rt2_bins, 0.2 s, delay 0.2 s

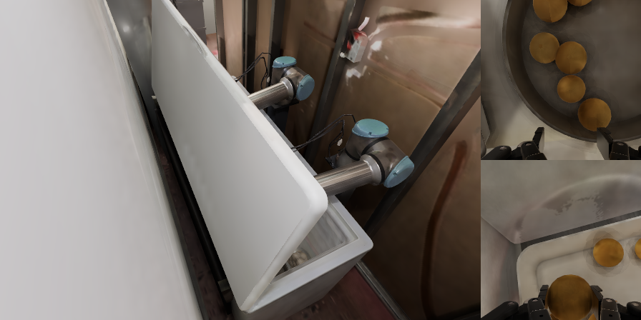R 492 -268 109, -3 -42 -91, -95 30 -11, 50. L 552 292 84, 13 -9 -99, 22 97 -6, 63. Camera 769 695 1471, -31 -59 -75, -89 46 0

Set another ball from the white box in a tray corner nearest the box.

0 128 128 128 128 128 128 228 128 127 128 128 127 128 73
